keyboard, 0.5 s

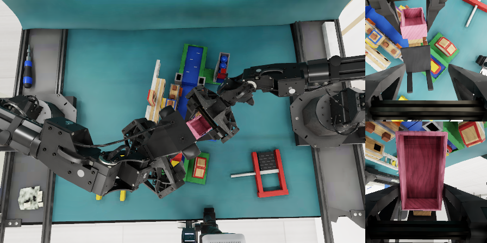R 33 616 108, -52 77 -37, 61 4 -79, 52. L -26 514 41, 42 88 24, 52 -2 -85, 60. Camera 800, 0 98 21, 100 0 0

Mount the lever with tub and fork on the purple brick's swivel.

R> d100 f11 w57 i26 q24 l17 x15 L> z2
